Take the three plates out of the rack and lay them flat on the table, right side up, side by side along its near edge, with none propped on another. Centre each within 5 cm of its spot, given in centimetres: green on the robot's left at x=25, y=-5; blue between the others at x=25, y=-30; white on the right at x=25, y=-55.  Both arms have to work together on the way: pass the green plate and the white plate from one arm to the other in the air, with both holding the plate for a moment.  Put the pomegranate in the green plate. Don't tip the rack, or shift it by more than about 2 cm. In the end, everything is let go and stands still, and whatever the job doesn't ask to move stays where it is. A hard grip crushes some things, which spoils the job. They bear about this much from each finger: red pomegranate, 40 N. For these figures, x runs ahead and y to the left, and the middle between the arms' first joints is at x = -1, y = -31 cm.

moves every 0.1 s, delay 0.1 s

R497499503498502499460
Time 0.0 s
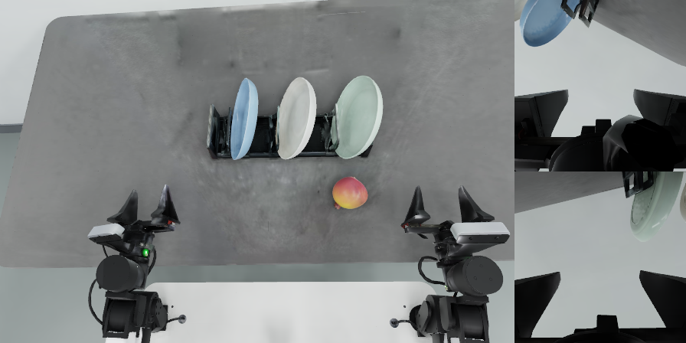C569 R579686308497505600402478498088 L433687312510503599410543507087

R493499505497503497460
R490495511494509493466
R485492516492512490485
R482489522490517487495
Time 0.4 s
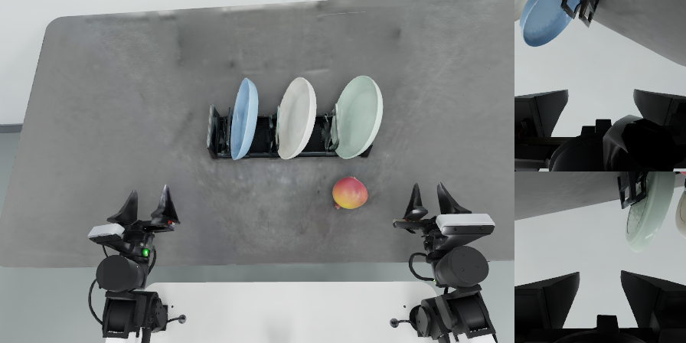C569 R573688311499514599401483502043 L433687312510503599410543507087

R480489524488519486500
R478489525488520486500
R477492524487520486500
R476495523486519486500
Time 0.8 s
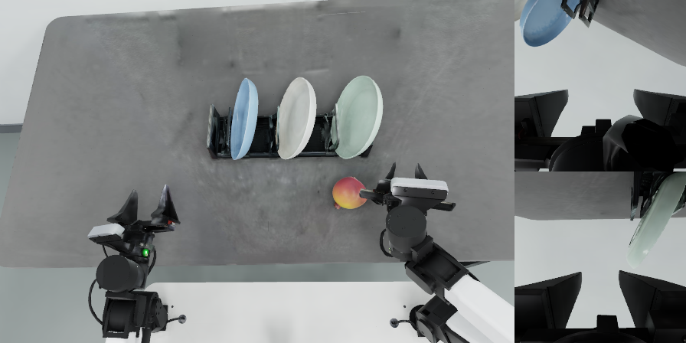C569 R561684323526530592403507525041 L433687312510503599410543507087

R476496522485518485500
R478497521484518485500
R479498520484518485500
R490501520487515487500
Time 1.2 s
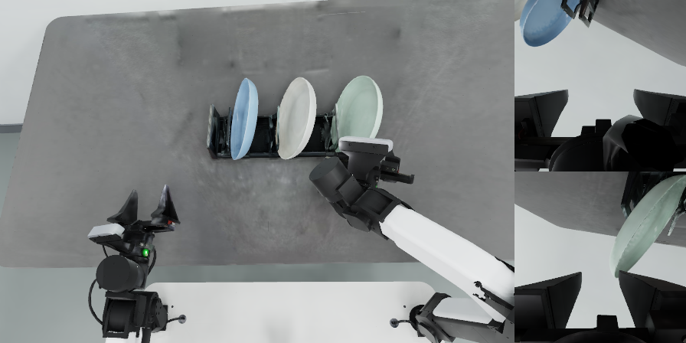C569 R549682334550542576414530540041 L433687312510503599410543507087

R499505521490512488500
R511508523494508491500
R518511523497505494500
R519509521499502496500
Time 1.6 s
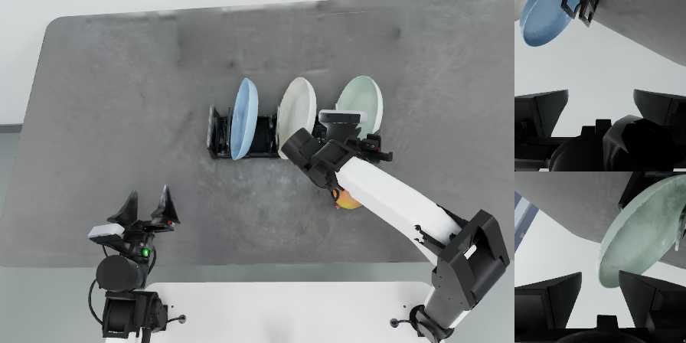C569 R551685342562544565422542546041 L433687312510503599410543507087

R515510517
R509508511
R506505507
R503503503
